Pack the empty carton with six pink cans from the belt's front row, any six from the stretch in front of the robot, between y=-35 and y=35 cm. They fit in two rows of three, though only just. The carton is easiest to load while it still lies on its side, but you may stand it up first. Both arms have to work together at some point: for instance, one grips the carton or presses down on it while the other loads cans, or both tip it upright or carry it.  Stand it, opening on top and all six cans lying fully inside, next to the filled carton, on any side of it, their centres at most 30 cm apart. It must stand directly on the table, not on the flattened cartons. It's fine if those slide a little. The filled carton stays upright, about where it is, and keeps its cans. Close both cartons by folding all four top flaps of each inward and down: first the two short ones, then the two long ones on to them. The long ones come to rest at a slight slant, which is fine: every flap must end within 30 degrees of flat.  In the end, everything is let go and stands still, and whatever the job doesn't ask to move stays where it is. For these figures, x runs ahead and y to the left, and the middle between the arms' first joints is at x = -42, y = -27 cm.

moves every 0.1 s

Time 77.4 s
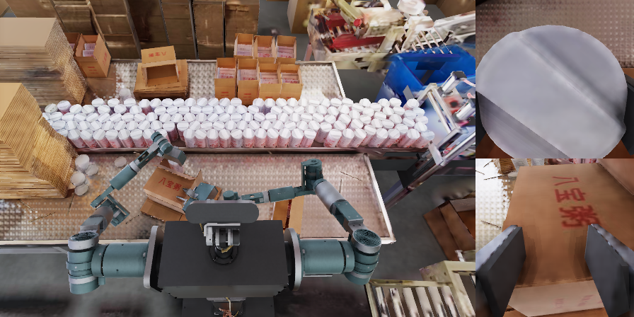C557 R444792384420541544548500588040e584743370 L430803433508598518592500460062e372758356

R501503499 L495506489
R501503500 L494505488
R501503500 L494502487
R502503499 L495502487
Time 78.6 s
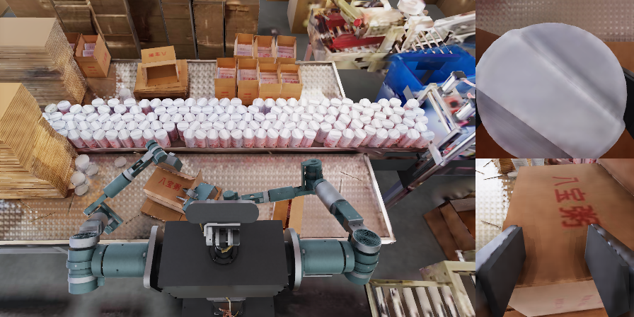C557 R444792384420541544548500588040e584743370 L426804425509598519592500460073e367761351

R501503499
R501503499
R501503500
R501503500 L502482506
R502503499 L505464512
R502503499 L510462524
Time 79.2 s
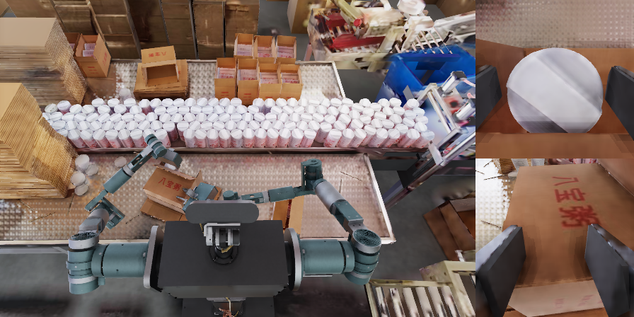C557 R444792384420541544548500588040e584743370 L427796428508598519592500460073e368757355

R501503500 L514469531
R501503500 L509482519
R502503500 L503494505
R501503500
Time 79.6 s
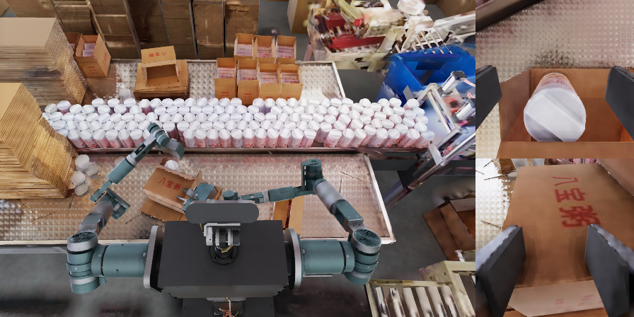C557 R444792384420541544548500588040e584743370 L430789435508598520592500460073e374752361

R501503499
R502503499
R501503500
R501503500
R502503500
R502503499 L502500506501498500500e505500502
R501503499 L506500522503492499500e517501505
R501503500 L510502538504486498500e530501508
R501503500 L514505546505483497500e541501510
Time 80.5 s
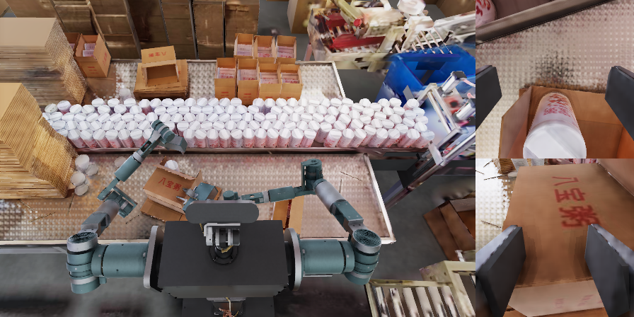C557 R444792384420541544548500588040e584743370 L432791446506597525597501475073e382753363

R501503499 L517507546505482498500e547500509
R502503500 L520511540504482499500e550497508
R502503500 L521512530503486499500e546496505
R501503499 L519512519502490500500e537496502
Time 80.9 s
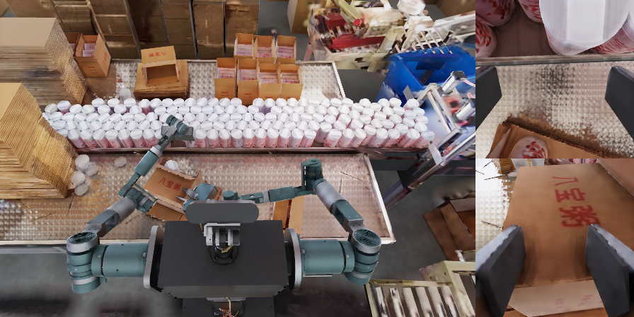C557 R444792384420541544548500588040e584743370 L439796462500595532600501498073e400752366

R501503499 L514508509501494500500e523496501
R501503500 L506502502e508498501
R501503500 L502499501
R502503500
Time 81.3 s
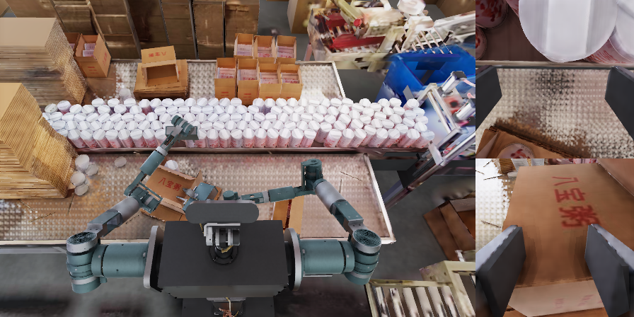C557 R444792384420541544548500588040e584743370 L442797464499595532600500502073e405751366

R502503500
R501503499
R501503499
R501503500
R501503500
R502503500
R502503499 L500506502
R501503499 L500512503
R501503500 L500514503
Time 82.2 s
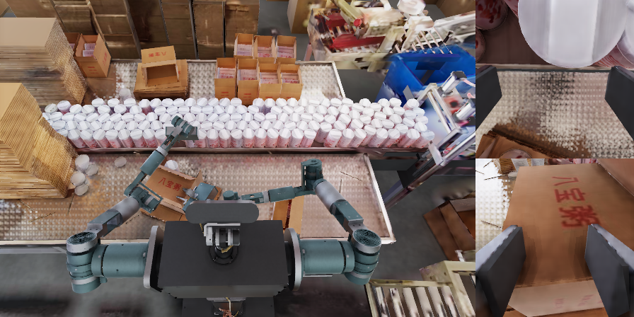C557 R444792384420541544548500588040e584743370 L441799465499594533600500502073e405751366

R501503500 L500511503499501500500e494495504
R501503500 L500509505e494491507
R502503499 L498508509
R502503500 L499505512
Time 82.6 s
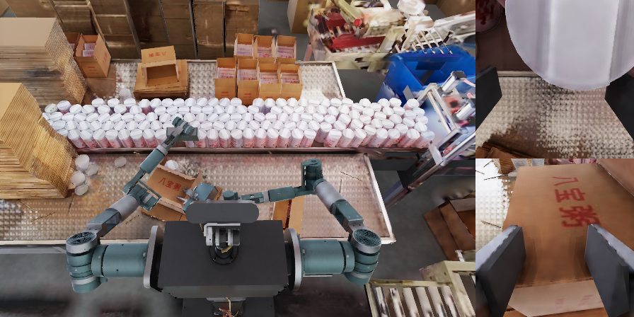C557 R444792384420541544548500588040e584743370 L441804468499595532600501501073e404748368

R501503500 L500501513
R501503499 L500499514
R501503499 L500500514e502479510
R502503500 L500500514e502478510
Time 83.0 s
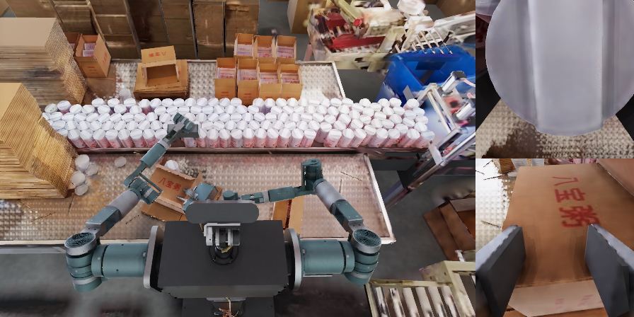C557 R444792384420541544548500588040e584743370 L441805474499595532600500501072e407741372

R502503500 L498499514
R501503499 L500499514
R501503500 L501499509
R501503500 L500498503
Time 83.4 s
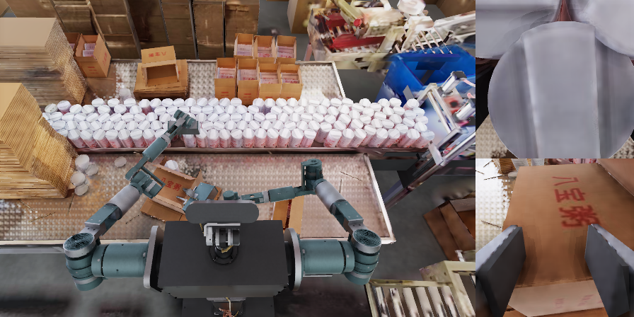C557 R444792384420541544548500588040e584743370 L441804478499595532600501501072e410733375

R501503499
R502503500 L500500500500500500460
R502503500 L500500500500500500460
R501503499 L500501500500500500460
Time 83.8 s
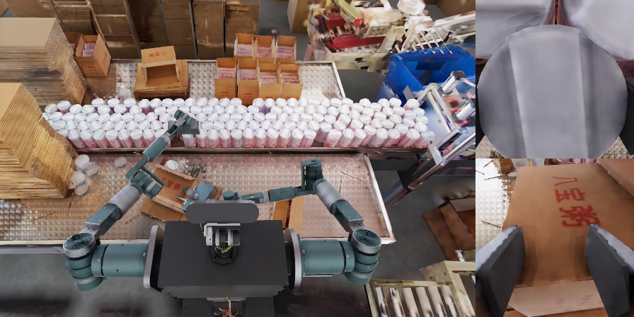C557 R444792384420541544548500588040e584743370 L441804478500595532600500501062e410733375

R501503499 L500501500500500500460
R501503500 L500500500500500500460
R501503500 L500479498
R502503500 L499460496
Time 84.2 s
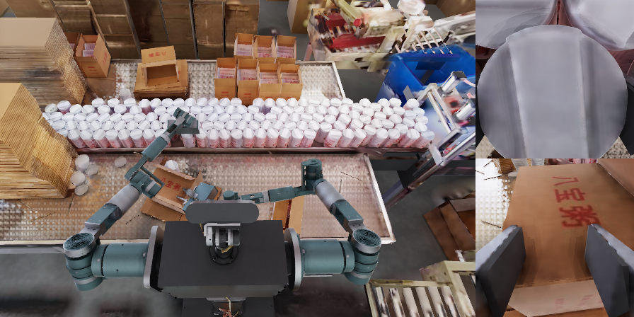C557 R444792384420541544548500588040e584743370 L441799477499595531600501501062e408734375

R502503500 L498458485500506500490
R501503499 L495464472499512500490e462518495
R501503499 L495483482500508500490e473510497
R501503500 L496497497
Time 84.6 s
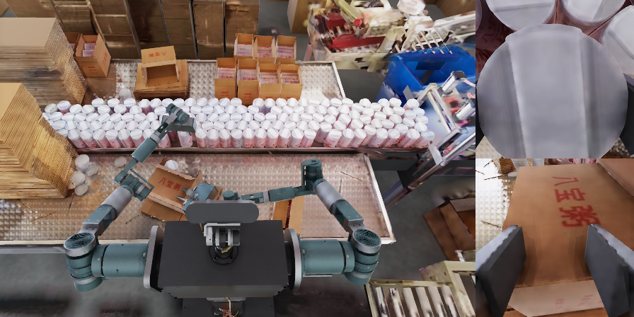C557 R444792384420541544548500588040e584743370 L439788470502595530600501491062e399738374

R501503500
R502503500
R502503500
R501503499
R501503499
R501503500
R501503500 L501500494e497506498
R502503499 L500501482e490516493
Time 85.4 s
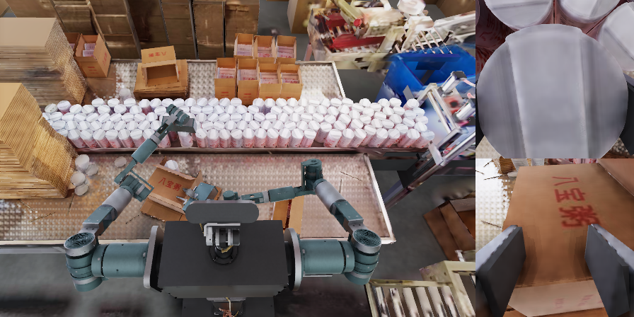C557 R444792384420541544548500588040e584743370 L440788467503595531600501490062e398739373

R502503500 L500502479e489518491
R501503500 L499503489e495510495
R501503499 L500500498
R501503499
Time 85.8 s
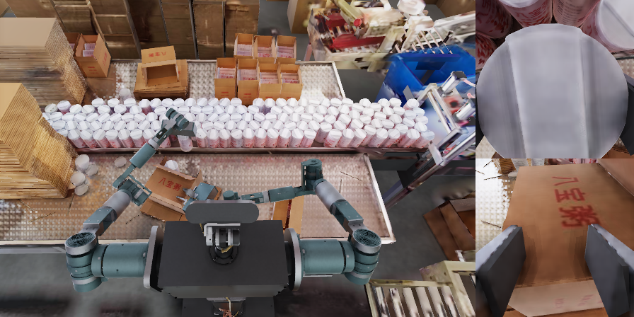C557 R444792384420541544548500588040e584743370 L440788463502595530600501490062e395744371

R501503500
R501503500
R502503499
R502503499
R501503500
R501503500
R501503500 L498505496500502500490e493504497
R501503500 L492515485500508500490e477514491
R502503500 L487527470499515501490e461523483
R502503500 L487535456498518501490e454525477
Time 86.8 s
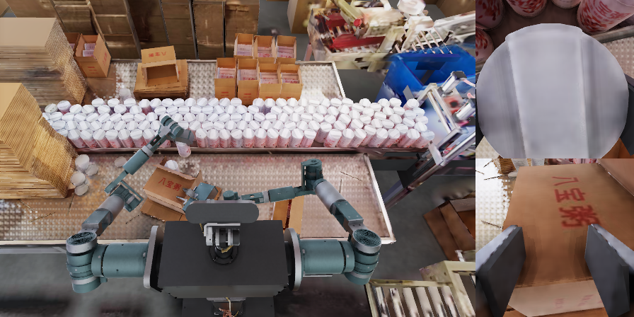C557 R444792384420541544548500588040e584743370 L437795454507595529597501475062e385749366

R501503499 L490533452498518500490e456522475
R501503499 L493524464498512501490e470514482
R501503500 L496510485499505501490e489505493
R501503500 L499502498
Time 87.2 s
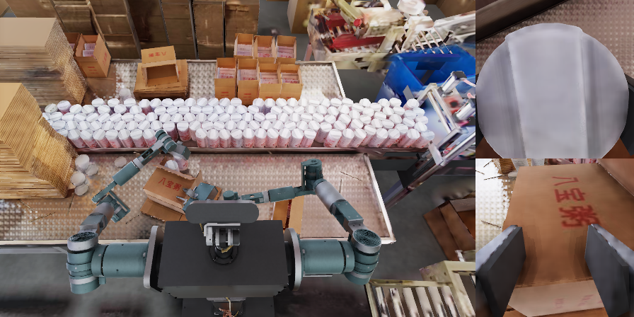C557 R444792384420541544548500588040e584743370 L435803443510596526592501461062e374754360

R502503499
R502503500
R501503500
R501503499
R501503499
R501503500
R502503500
R502503500 L498502495
R501503500 L496504491
R501503499 L495505489499499499490
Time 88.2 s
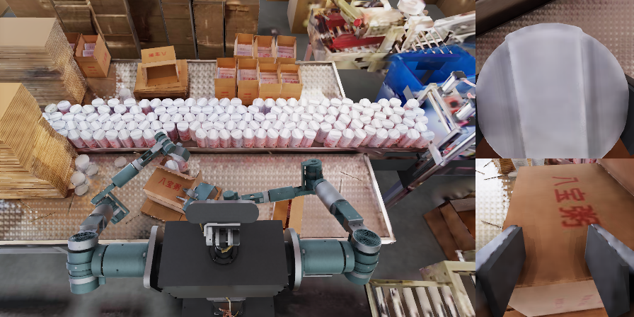C557 R444792384420541544548500588040e584743370 L434804440511596526592500460062e373756358

R501503499 L495504489
R501503500 L494502488
R502503500 L494502487
R502503500 L494502487
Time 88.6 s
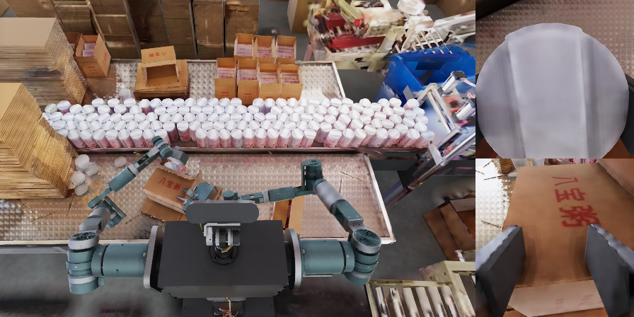C557 R444792384420541544548500588040e584743370 L433804435512596526592499461062e369758355

R501503500 L494502487
R501503500 L493501487
R501503499 L495501491
R501503499 L494501492
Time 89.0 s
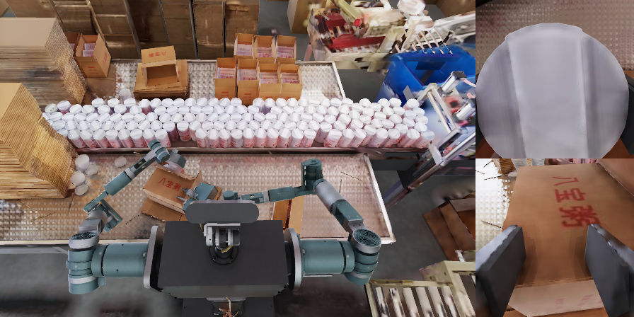C557 R444792384420541544548500588040e584743370 L431804431512596526592499461062e366759352

R501503500 L491501490
R502503500 L490502489
R502503500 L490501489
R501503499 L490501489
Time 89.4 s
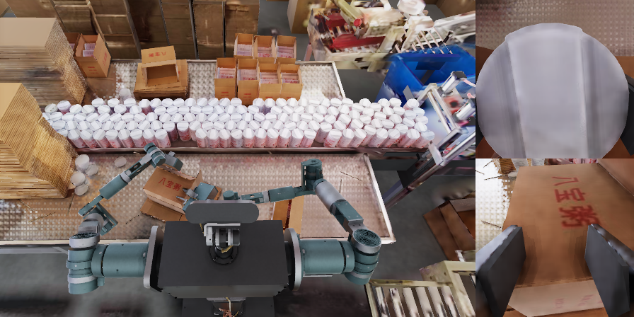C557 R444792384420541544548500588040e584743370 L427804427512596526592499461062e362760349

R501503499 L493501493
R501503500 L497501497
R501503500
R502503500 L499500500500500500514
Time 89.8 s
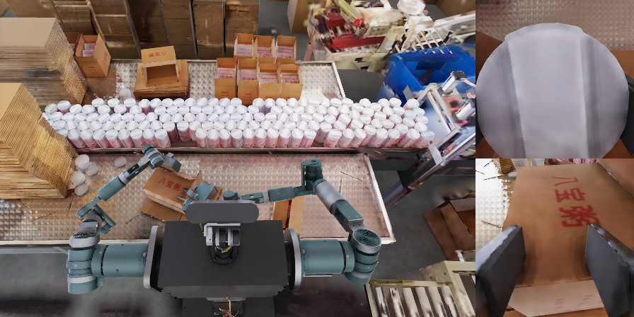C557 R444792384420541544548500588040e584743370 L426804426512596526592499461064e360760347

R502503500 L499501500500500500511
R501503499 L499501500500500501506
R501503499
R501503500
